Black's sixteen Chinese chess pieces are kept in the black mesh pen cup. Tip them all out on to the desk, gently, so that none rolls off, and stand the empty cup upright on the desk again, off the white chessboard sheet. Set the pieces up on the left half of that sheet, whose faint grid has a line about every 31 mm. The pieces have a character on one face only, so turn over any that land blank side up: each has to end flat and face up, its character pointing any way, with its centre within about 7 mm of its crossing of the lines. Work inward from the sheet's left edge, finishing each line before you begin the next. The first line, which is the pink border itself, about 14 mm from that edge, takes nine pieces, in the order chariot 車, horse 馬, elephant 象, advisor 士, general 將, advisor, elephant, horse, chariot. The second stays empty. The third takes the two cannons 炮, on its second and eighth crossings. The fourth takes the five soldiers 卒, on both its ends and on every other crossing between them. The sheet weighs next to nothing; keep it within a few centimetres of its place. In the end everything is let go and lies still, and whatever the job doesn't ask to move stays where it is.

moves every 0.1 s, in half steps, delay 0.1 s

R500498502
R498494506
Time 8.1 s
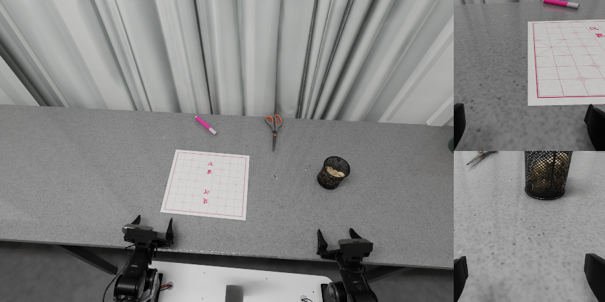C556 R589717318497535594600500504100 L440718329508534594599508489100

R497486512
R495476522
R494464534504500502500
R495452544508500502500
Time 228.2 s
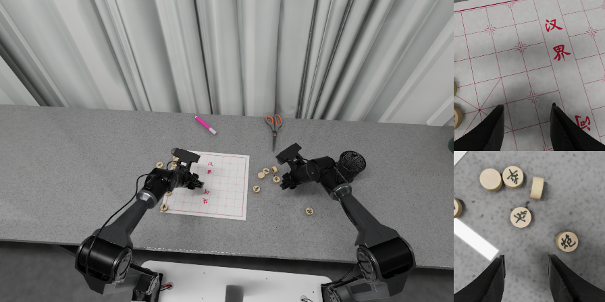C556 R557708361482593531582497557036 L469716367521586547592499461036

R578504497506530502500 L573488510508520494500
R568506498506526502500 L563488508508518494500
R572506494506528502500 L566486506508518494500
R575506489506530502500 L572486504508520494500
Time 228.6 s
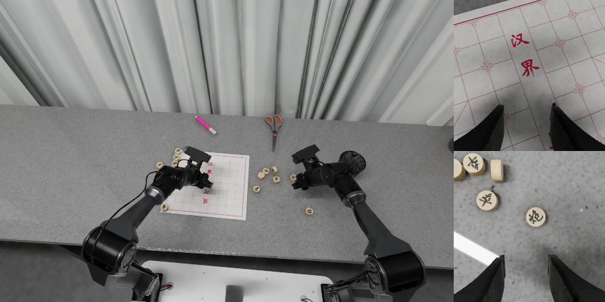C556 R567706359485592536590497544036 L478716368526585546588499452036

R566508492504526502500 L564484502506518494500
R570510490506528502500 L568484500508518494500
R575512485506532502500 L574484500508518492500
R565514488504528500500 L566482498508516492500
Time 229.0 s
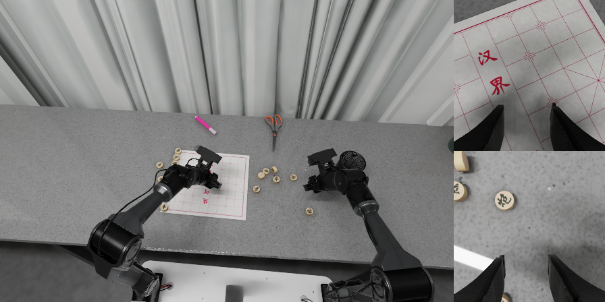C556 R578705356490590542595497530036 L488717369531584544583499444036

R567514484506530500500 L568482496508518492500
R573514478506532500500 L574480494508518492500
R563514482506528500500 L564480494508516492500
R565516478506530500500 L566480490508516492500
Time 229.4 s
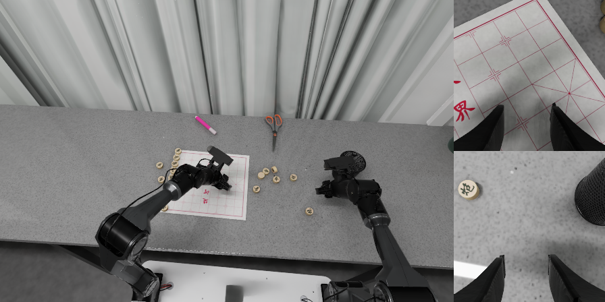C556 R588704351497589546599497513036 L498718368537583542577499436036

R570518472506532502500 L572478490508518492500
R561520478506528502500 L564478490508516492500
R561520474506530500500 L567478486508516492500
R564522466506534502500 L573476484509516489500
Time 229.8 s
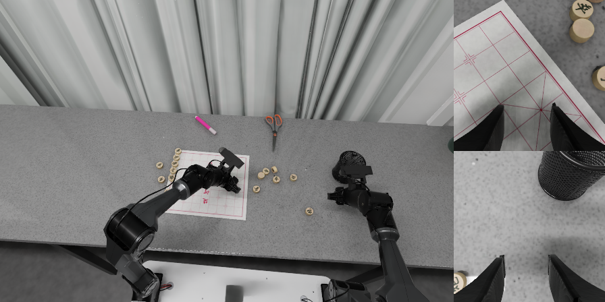C556 R598704344504587550600497497036 L507719367541582540571499429036

R556522473506530500500 L563474484507514490500
R556524471506530500500 L563474482507514490500
R554524471506530500500 L561474482507514490500
R552524471506530500500 L561472482507514490500
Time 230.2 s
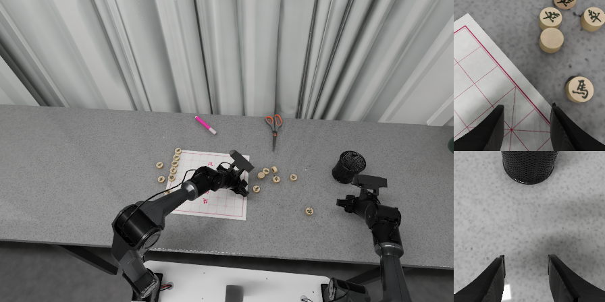C556 R605705337512584552598499480036 L516720365545581538565499424036

R539522484502520500500 L545470487507510490500
R533522488502518498500 L539468488507508490500
R531522490502516498500 L537468488507508490500
R529524490502516500500 L537468486507508490500
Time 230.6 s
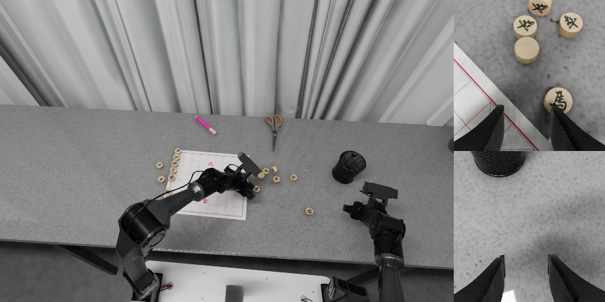C556 R610706332518583553595500468036 L522721363548580536560500420036

R528522492500514500500 L533466488505506490500
R526520496500512500500 L529466488505506490500
R524520499500510500500 L527464490505504490500
R524520499500510498500 L527464488505504490500
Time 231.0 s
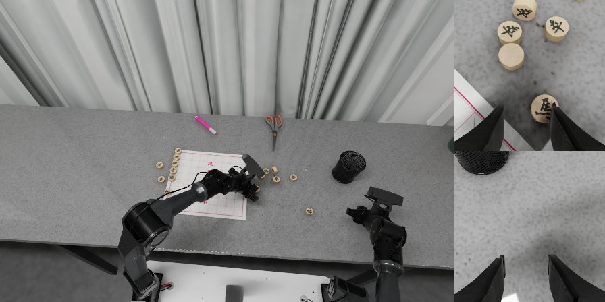C556 R612707328522582553592501461036 L525721362549580535557500418036

R524522499500510498500 L527464490505504490500
R522520501500508500500 L526464492505504490500
R520518505498506500500 L520464493505502490500
R515516511 L516464493505502490500
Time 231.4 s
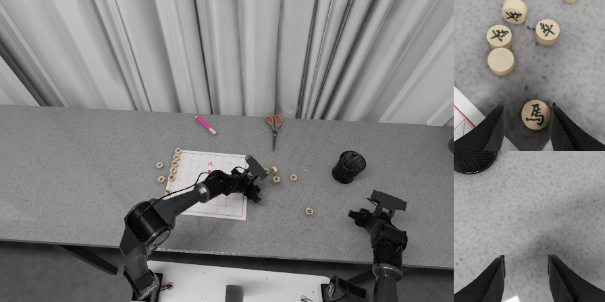C556 R614707326525581553590501457036 L528722361550579534556500417036

R511518513 L514462495505500490500
R511518513 L512464495505500490500
R511518513 L512464495503500490500
R509516511 L512464493503502490500
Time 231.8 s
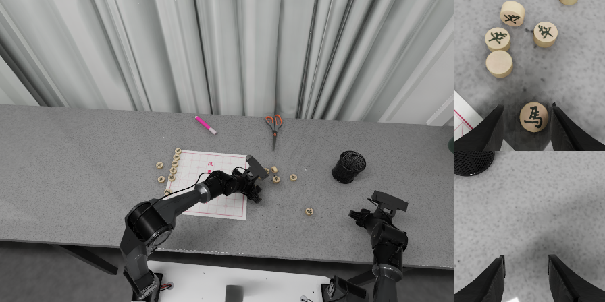C556 R615707327525580554590501456036 L528721361551579534556500417036

R506512508 L510468495504502492500
R504508504 L506470498504500494500
R504504500 L504478500
L502488500
